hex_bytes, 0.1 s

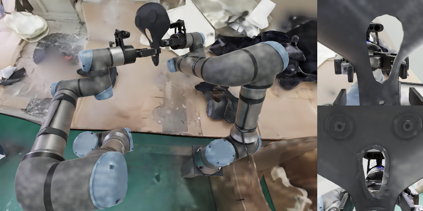R -3 541 594, -77 -35 -53, -62 59 51, 72. L -4 561 573, 84 28 46, 53 -62 -58, 88. Camera 959, 2 89 46, 100 -2 0

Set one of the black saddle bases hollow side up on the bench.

800800800800800800A447FF8037B5800800800016
